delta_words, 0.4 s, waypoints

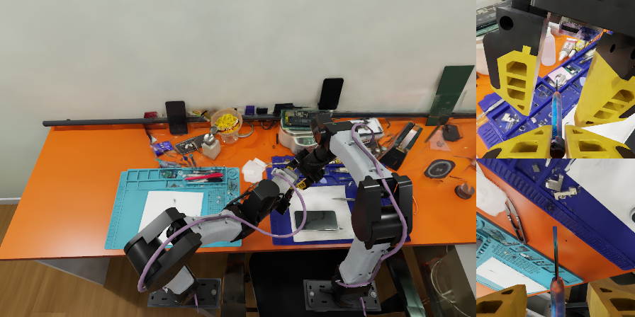R 159 804 430, -47 88 -7, 62 27 -74, 38. L 137 792 404, 63 39 68, 73 0 -68, 8. Camera 937, -2 84 54, 100 2 0

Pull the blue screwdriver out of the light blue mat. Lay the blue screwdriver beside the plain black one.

R right 1 up 2 away 1 tipaway 0 close 1 L down 2 near 1 tipaway 0 close 8
